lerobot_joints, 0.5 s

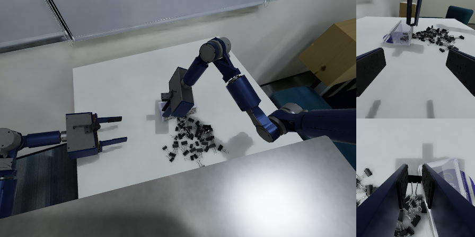R joints -56 90 68 -88 35 102 -47, 497 -59 87, 8 43 -90, 99 -17 1, 18. L joints -94 -86 98 -103 -70 81 69, 464 124 85, 11 -93 -35, -99 -12 0, 86. Torso joints 495. Base. Head -14 58. Camera 117 -14 655, 51 -13 -85, -24 -97 0
{"right_j1.pos": -56.5, "right_j2.pos": 90.1, "right_j3.pos": 67.6, "right_j4.pos": -88.2, "right_j5.pos": 34.9, "right_j6.pos": 102.3, "right_j7.pos": -47.0, "right_grip.pos": 21, "left_j1.pos": -93.8, "left_j2.pos": -86.0, "left_j3.pos": 98.2, "left_j4.pos": -103.3, "left_j5.pos": -70.0, "left_j6.pos": 81.2, "left_j7.pos": 68.9, "left_grip.pos": 100, "t1.pos": 494.9, "forward.pos": 0.0, "left.pos": 0.0, "turn_left.pos": 0.0, "pan.pos": -14.1, "tilt.pos": 58.0}

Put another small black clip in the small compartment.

{"right_j1.pos": -51.0, "right_j2.pos": 89.8, "right_j3.pos": 69.6, "right_j4.pos": -76.3, "right_j5.pos": 38.4, "right_j6.pos": 100.4, "right_j7.pos": -58.7, "right_grip.pos": 7, "left_j1.pos": -93.8, "left_j2.pos": -86.0, "left_j3.pos": 98.2, "left_j4.pos": -103.3, "left_j5.pos": -70.0, "left_j6.pos": 81.2, "left_j7.pos": 68.9, "left_grip.pos": 100, "t1.pos": 494.9, "forward.pos": 0.0, "left.pos": 0.1, "turn_left.pos": 0.0, "pan.pos": -14.0, "tilt.pos": 57.9}
